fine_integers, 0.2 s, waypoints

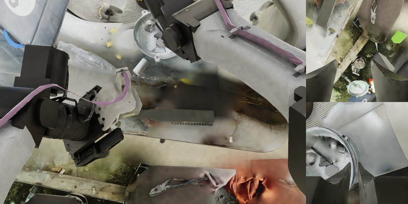R 408 55 96, 66 -8 -75, -41 -87 -26, 11. L 169 188 87, 26 -44 -86, -85 -53 1, 56. Camera -11 20 685, 41 12 -90, 16 -99 -6
40754,5461,9599,-27455,7505,-10736,1124,16890,18802,8742,24438,-13471,6674,5604

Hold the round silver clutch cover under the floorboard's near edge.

40476,5410,9259,-27638,7397,-10531,3364,16889,18802,8741,24438,-13471,6673,5636
